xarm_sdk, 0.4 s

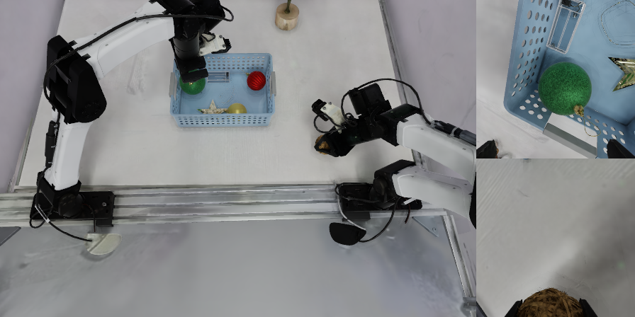R 154 -266 52, 18 47 -86, 68 -69 -24, 43. L 355 95 144, 28 9 -95, -91 -30 -30, 90. Camera -222 -19 876, 38 -1 -93, -3 -100 0
right.set_servo_cartesian([153.6, -265.8, 51.6, -164.3, -26.4, 37.2])
right.set_gripper_position(396)
left.set_servo_cartesian([354.7, 95.3, 144.3, -162.7, 0.0, -71.7])
left.set_gripper_position(829)

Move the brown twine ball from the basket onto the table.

right.set_servo_cartesian([159.3, -263.7, 27.1, -164.7, -28.0, 37.2])
right.set_gripper_position(330)
left.set_servo_cartesian([364.0, 95.1, 83.7, -167.7, 0.7, -79.7])
left.set_gripper_position(834)
